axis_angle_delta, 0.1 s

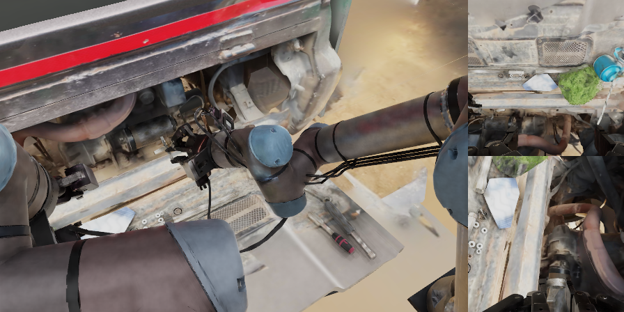R 577 123 207, 72 40 -57, 58 10 81, 24. L 374 375 442, 52 1 -85, -2 100 0, 88. Camera -5 284 880, 57 -32 -76, -48 -88 0

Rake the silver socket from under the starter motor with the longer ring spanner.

right position: 2.0 -0.4 -1.3; rotation: 0.29 0.92 -0.26 3.7; gripper: 0.0
